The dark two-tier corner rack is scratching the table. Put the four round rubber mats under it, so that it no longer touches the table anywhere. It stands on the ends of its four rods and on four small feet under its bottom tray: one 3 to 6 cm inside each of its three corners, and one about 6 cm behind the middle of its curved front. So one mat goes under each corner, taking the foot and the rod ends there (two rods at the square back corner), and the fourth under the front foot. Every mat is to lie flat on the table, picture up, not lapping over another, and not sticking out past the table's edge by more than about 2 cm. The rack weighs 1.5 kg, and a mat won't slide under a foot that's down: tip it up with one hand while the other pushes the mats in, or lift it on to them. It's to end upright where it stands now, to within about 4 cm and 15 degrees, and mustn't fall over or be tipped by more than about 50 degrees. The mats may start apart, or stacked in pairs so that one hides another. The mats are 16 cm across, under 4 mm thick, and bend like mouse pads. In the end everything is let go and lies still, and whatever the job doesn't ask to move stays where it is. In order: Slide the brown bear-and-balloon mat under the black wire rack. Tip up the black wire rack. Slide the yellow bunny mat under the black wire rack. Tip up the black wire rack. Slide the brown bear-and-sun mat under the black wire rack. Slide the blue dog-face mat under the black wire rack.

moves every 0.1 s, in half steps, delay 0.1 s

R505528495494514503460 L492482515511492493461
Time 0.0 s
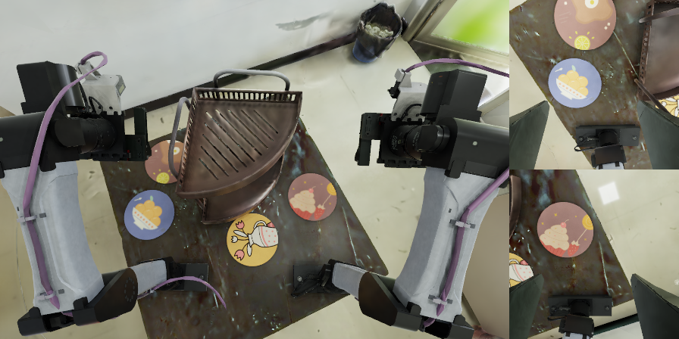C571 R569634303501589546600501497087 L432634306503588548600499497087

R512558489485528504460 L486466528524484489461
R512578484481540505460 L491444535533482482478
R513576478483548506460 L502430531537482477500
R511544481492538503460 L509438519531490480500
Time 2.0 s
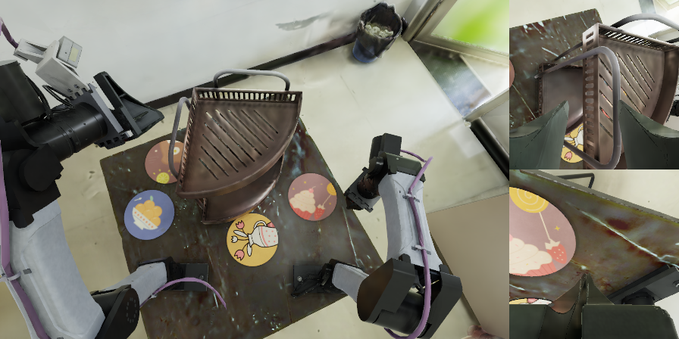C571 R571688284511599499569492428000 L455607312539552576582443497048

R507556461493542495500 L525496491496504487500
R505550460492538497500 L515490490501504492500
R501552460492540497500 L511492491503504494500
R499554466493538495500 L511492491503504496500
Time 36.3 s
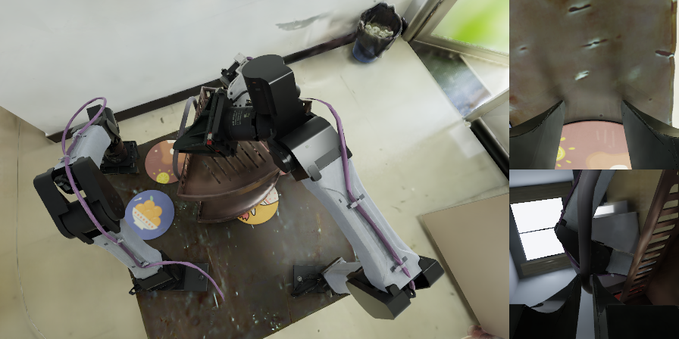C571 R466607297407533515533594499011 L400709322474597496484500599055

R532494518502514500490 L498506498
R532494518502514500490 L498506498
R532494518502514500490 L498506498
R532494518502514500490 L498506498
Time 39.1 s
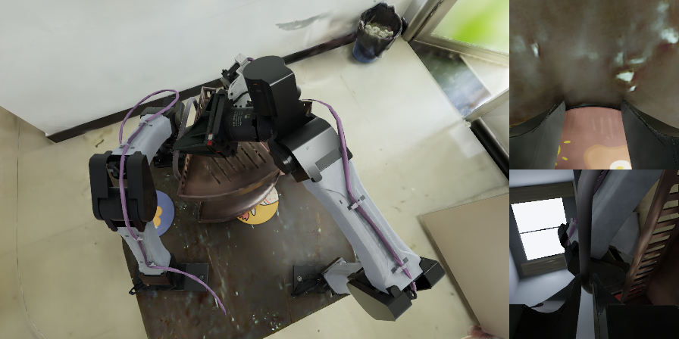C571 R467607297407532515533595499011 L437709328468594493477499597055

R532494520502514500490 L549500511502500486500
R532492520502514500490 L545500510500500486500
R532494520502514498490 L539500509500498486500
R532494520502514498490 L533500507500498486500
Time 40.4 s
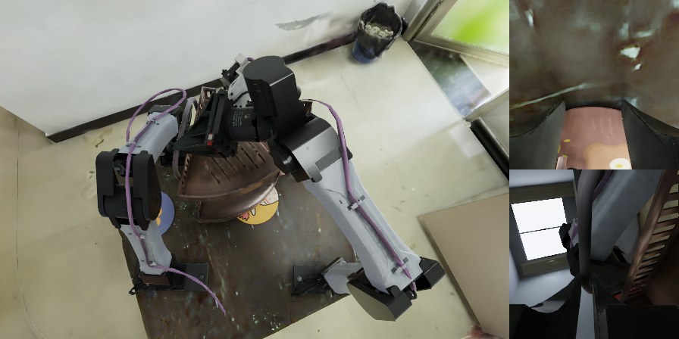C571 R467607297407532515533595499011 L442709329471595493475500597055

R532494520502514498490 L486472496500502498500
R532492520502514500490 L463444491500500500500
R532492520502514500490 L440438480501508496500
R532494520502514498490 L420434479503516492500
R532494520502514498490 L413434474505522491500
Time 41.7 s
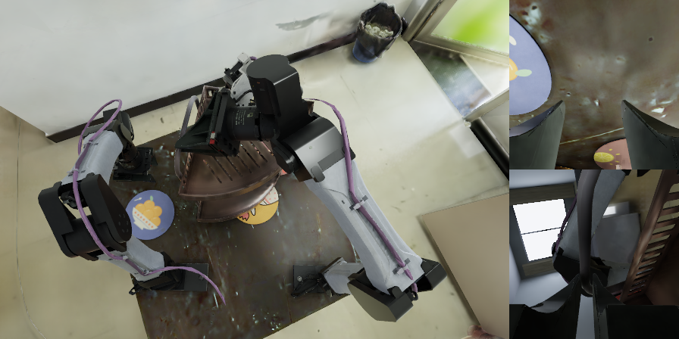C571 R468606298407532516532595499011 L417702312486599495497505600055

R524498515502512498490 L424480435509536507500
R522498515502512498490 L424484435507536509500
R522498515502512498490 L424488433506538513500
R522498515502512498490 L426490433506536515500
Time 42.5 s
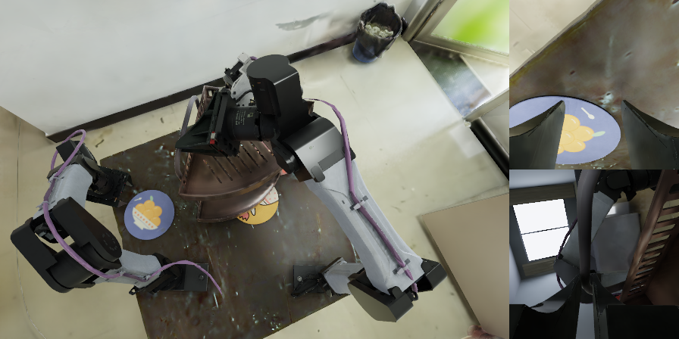C571 R468606298407532516532595499011 L397706296482598506524499597055

R522498515502512498490 L461492462500518514500
R522498515502512498490 L466486471502514512500
R522498515502512498490 L479488477502510512500
R522498515502512498490 L486488482503506510500
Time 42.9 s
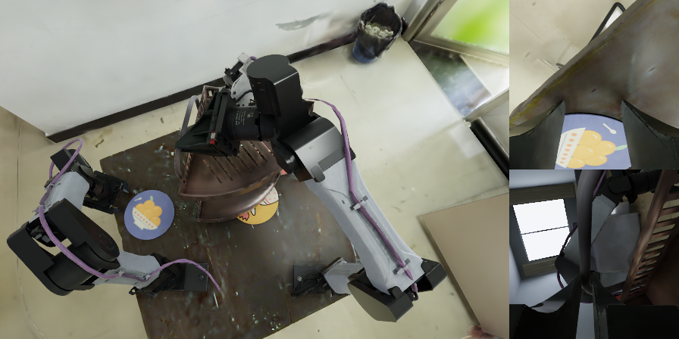C571 R468606298407532516532595499011 L393709292480598507531500595055

R522498515502512498490 L492490483503504510500
R522498515502512498490 L492490483501502508500
R522498517502512498490 L494496483499502508500
R522498515502512498490 L496502481499502508500
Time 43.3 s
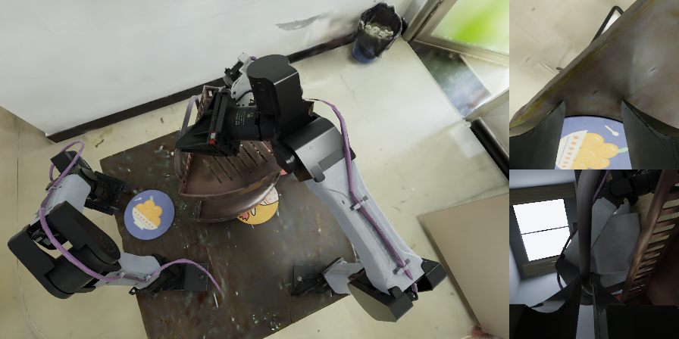C571 R468606298407532516532595499011 L393709292479597509532499595055

R522498515502512498490 L496504481499502506500
R522498515502512498490 L495506479497500506500
R522498515502512498490 L495506479495500505500
R522498517502512498490 L495506479495500505500
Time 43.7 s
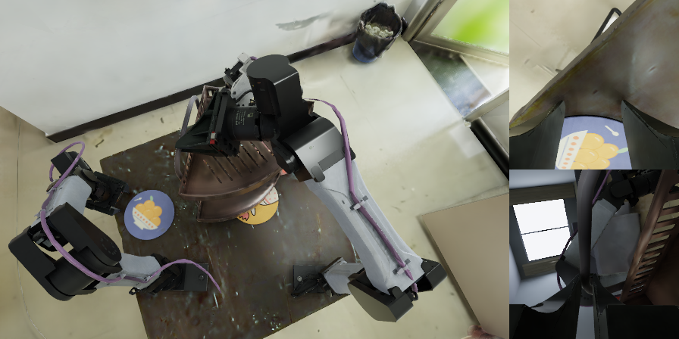C571 R468606298407532516532595499011 L393709292478597510532498595055

R522498515502512498490 L495506479495500505500
R522498515502512498490 L495506479495500505500
R522498515502512498490 L495506479495500505500
R522498515502512498490 L495506479495500505500
R522498515502512498490 L495506479495500505500
R522498515502512498490 L510502471495496503500
R522498515502512498490 L527500461494492501500
R522498515502512498490 L541500451494484499500
R522498515502512498490 L548500444494476499500
R522498515502512498490 L550500442494468501500
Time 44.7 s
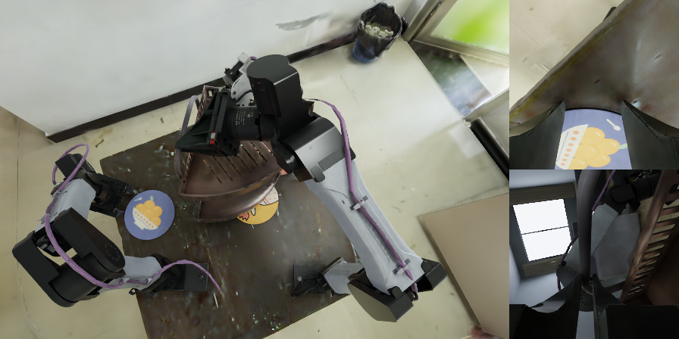C571 R468606298407532516532595499011 L397709290478597510530497595055

R522498515502512498490 L550500442494466501500
R522498515502512498490 L548500444495462503500
R522498515502512498490 L546500446495460505500
R522498515502512498490 L545500450495460505500
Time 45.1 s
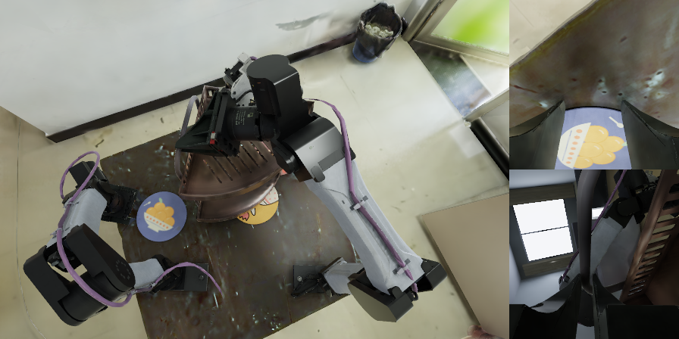C571 R468606298407532516532595499011 L406709284478597506516498599055

R522498515502512498490 L545500454495458505500
R522498515502512498490 L544500456495458503500
R522498515502512498490 L544500458498456502500
R522498515502512498490 L543498464500456502500
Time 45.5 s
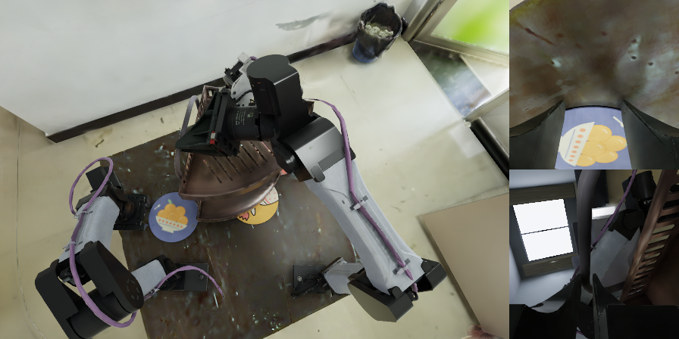C571 R468606298407532516532595499011 L414709280480598501500499600055

R522498515502512498490 L545498466500458502500
R522498515502512498490 L546498474500460502500
R522498515502512498490 L545498478502458502500
R522498515502512498490 L541498483502460502500
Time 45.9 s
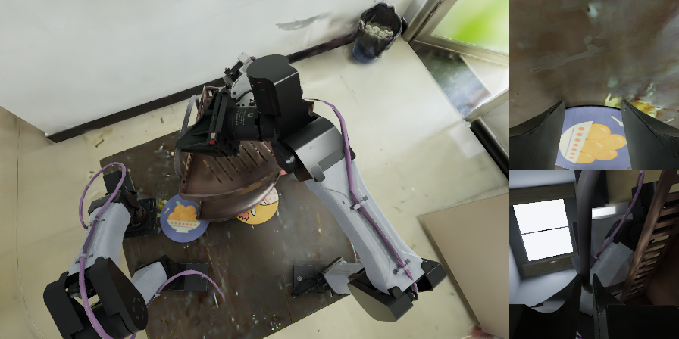C571 R468606298407532516532595499011 L424709276483598496482501598055

R522498515502512498490 L536500487504464503500
R522498515502512498490 L530500490504468503500
R522498515502512498490 L517500490504476503500
R522498515502512498490 L514500490502480500500
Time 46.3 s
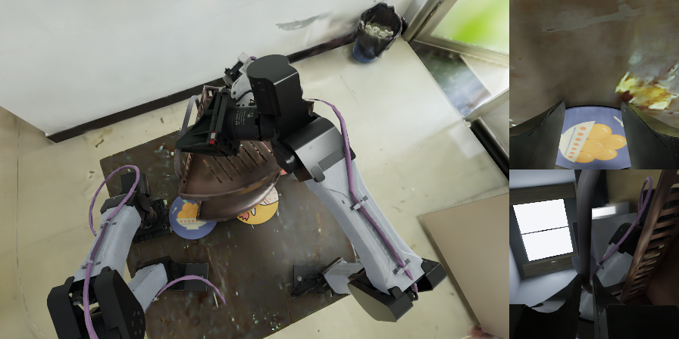C571 R468606298407532516532595499011 L431709275484598493468501595055

R522498515502512498490 L514500490502484500500
R522498515502512498490 L515500490502486502500
R522498515502512498490 L515500490502488500500
R522498515502512498490 L514500490502488500500
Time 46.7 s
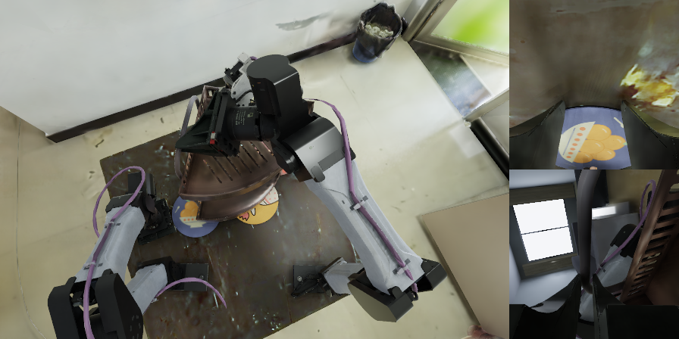C571 R468606298407532516532595499011 L434709275484599493460501592055

R522498515502512498490 L514502490502488500500
R522498515502512498490 L512502489502490500500
R522498515502512498490 L506500487500494500500
R522498517502512498490 L502500486
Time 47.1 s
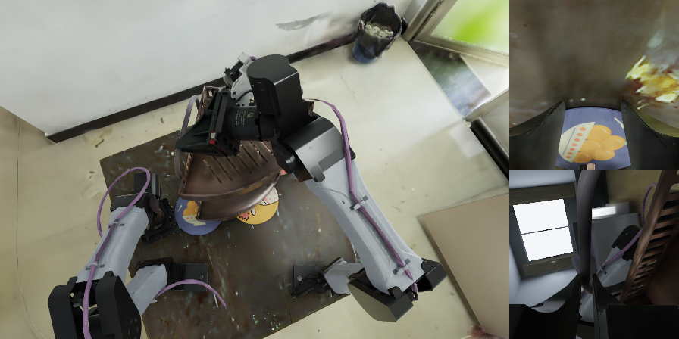C571 R468606298407532516532595499011 L436710276485599493455500589055

R522498515502512498490 L500500486
R522498515502512498490 L500500486
R522498515502512498490 L500500486
R522498515502512498490 L500500488
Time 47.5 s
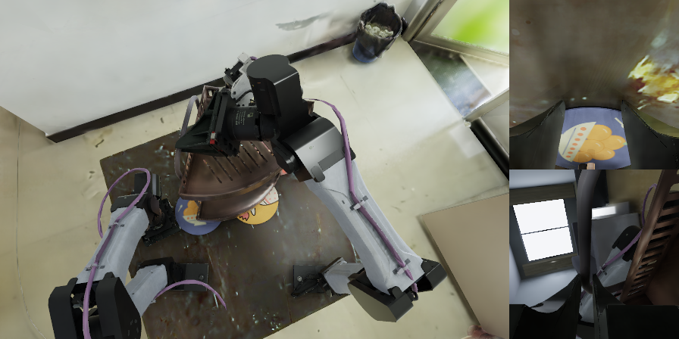C571 R468606298407532516532595499011 L437710275486599493454500589055

R522498515502512498490 L497500494
R522498515502512498490 L495500495
R522498515502512498490 L494500497
R522498515502512498490 L496500497
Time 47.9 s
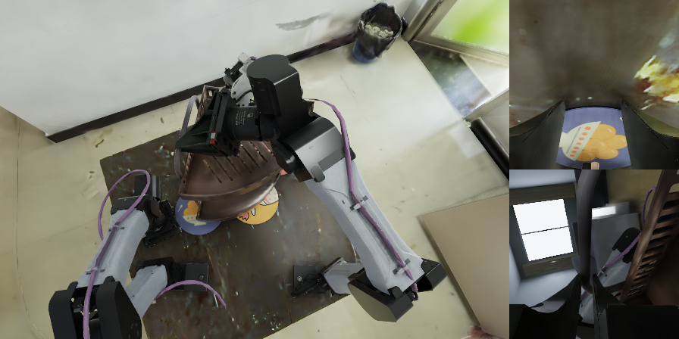C571 R468606298407532516532595499011 L437710274487599493454500589055

R522498515502512498490 L496500499
R522498515502512498490 L496500499
R520500517502510498490 L496500499
R516502516501510496490
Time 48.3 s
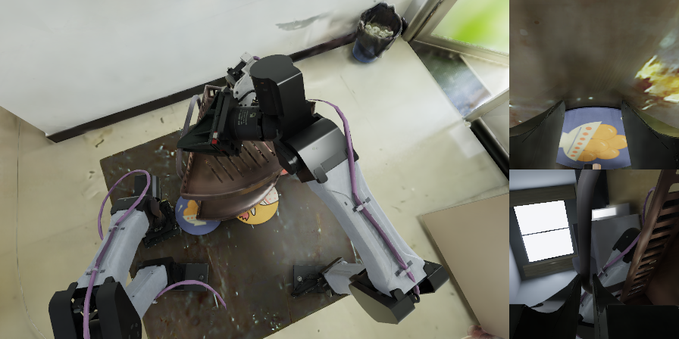C571 R469606298407532517532595499011 L437710274487599493454500589055

R514502514503510496490
R514502514502510498490
R514502514503510496490
R514502514503508496490
R514502516503508496490
R514502516502508498490
R514502516502508498490
R514502516503508496490
R508498517501510496490 L484484500
R500496518501510494490 L474468500
R487502520501508490490 L455450508
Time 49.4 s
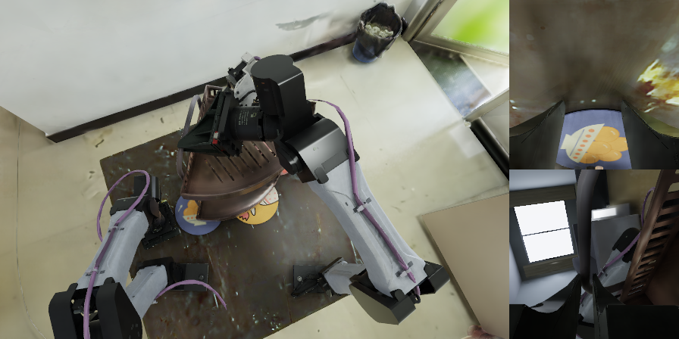C571 R469605298407532517532595498011 L436709272486598489454503589055

R471508522502508488490 L444432529510504499500
R471510520503506490490 L455442536514506498500
R469512518503504490490 L453442532512508500500
R467512518504504488490 L450438525510508497500
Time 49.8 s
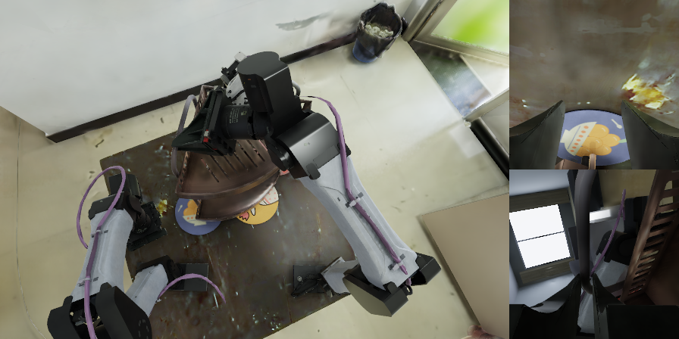C571 R465607299409537518537593496011 L429702271486598488452504588055

R471510518505504491490 L456446526512506500500
R478508515505504493490 L474464527510508499500
R480510513505504493490 L491480521508506499500
R482508512505502493538 L493484521508504499500
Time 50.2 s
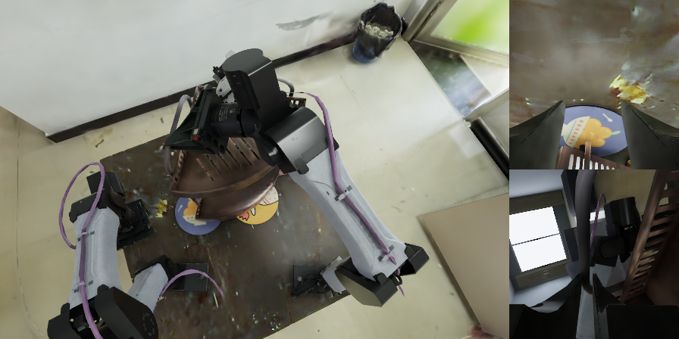C571 R462608300410541518540591495011 L423697271486598489454504589055

R485508508505502495538 L493484523508500499500
R486504502505498497527 L493484523510500499500
R487498494504494501500 L491484523510498499500
R485494488504492503500 L495488520508500499500
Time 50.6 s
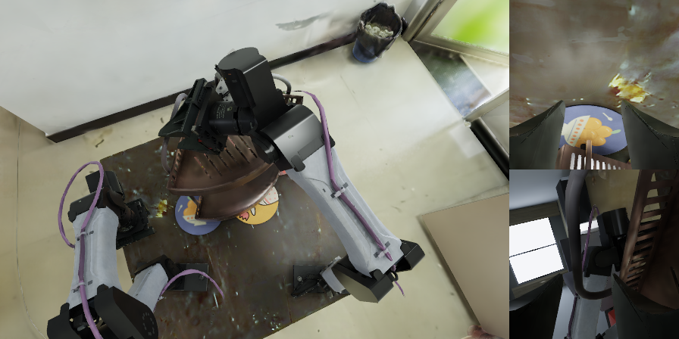C571 R462610303413544524544590493048 L423696272486598490455503589055

R486494486504490503500 L500492514506500497500
R485494488504490503500 L503496510
R504486486504492503500 L503498506
R521482483504492503500 L504500503
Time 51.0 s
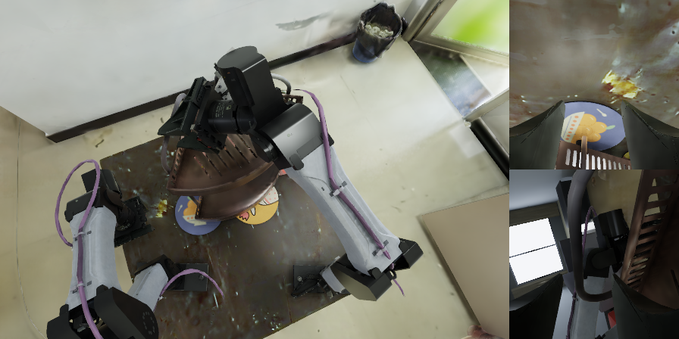C571 R462610303413544524544590494048 L422695274486599492455501589055

R531478480502494502500
R533472478504494503500
R537466481505496505500
R535460481507496507500
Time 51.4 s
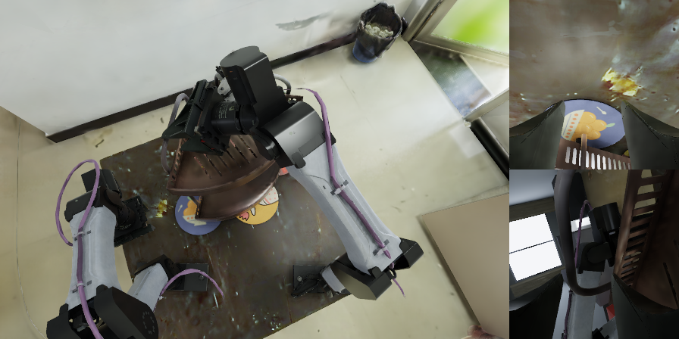C571 R463611302414546520545589492048 L423695274487599492455501589055

R533458478507498507500
R534458476507498507500
R532460476507498505500
R531460478507498505500
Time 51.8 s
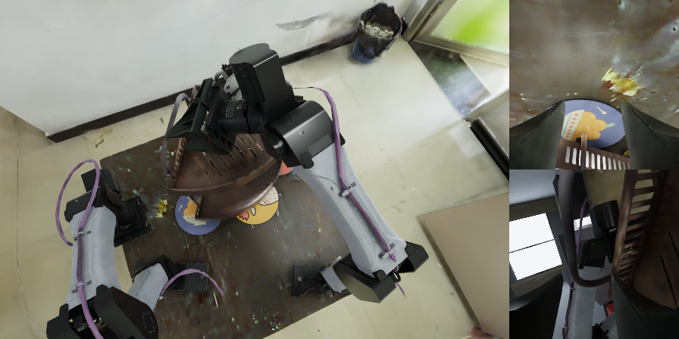C571 R466610302413546520545589492048 L423695274487599492455501589055

R525464479507496505500
R521466481507496507500
R519468480507498507500
R517470482507498505500
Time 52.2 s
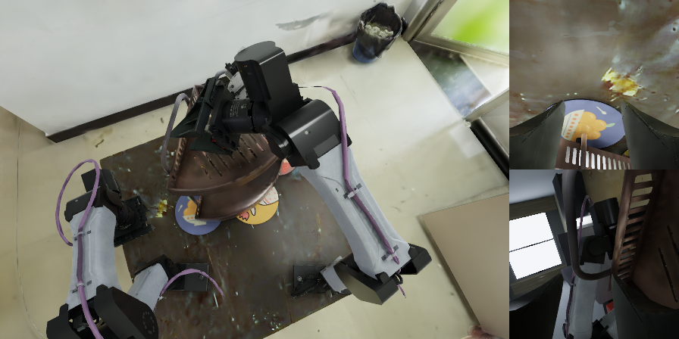C571 R468608301413545520545589493048 L423695274487599492455501589055

R517472482507498505500
R516474484507498505500
R514478486505498505500
R509488491
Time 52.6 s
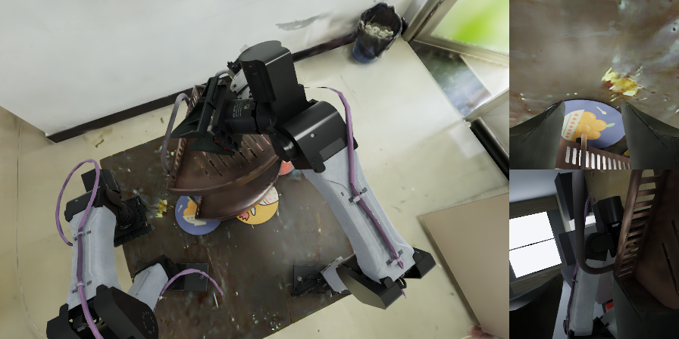C571 R469606300412543521543590495048 L423695274487599492455501589055

hold
R497508504
R497510504
R497510504
